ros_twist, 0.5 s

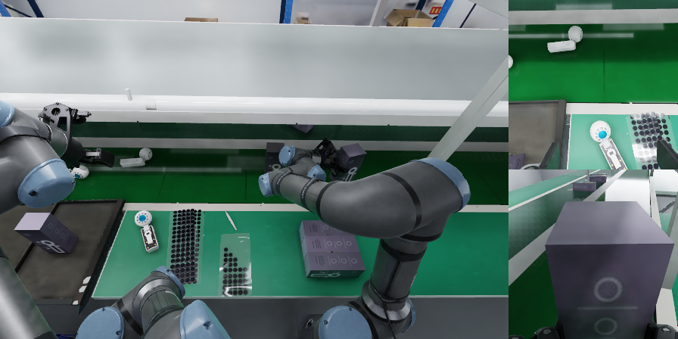R 610 -468 174, 25 -87 -43, -96 -28 1, 64. L 372 372 426, 49 3 -87, 3 -100 -2, 87. Camera -96 -56 932, 67 -3 -75, -1 -100 2

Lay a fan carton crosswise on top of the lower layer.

right_twist: {linear: {x: -0.009, y: 0.000, z: 0.008}, angular: {x: 0.00, y: 0.00, z: 0.00}}
right_gripper: {position: 0.023}
left_twist: {linear: {x: 0.000, y: 0.000, z: 0.000}, angular: {x: 0.00, y: 0.00, z: 0.00}}
left_gripper: {position: 0.087}
